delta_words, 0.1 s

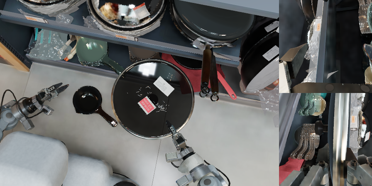R 112 1220 174, -48 20 85, -13 -98 16, 14. L -319 1277 349, 86 -17 48, 8 98 19, 87. Camera 1524, 0 97 24, 100 0 0

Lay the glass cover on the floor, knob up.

R left 50 up 26 away 11 ccw 7 tipleft 1 close 14 L right 14 up 3 near 6 tipaway 14 cw 3 tipleft 4 close 6
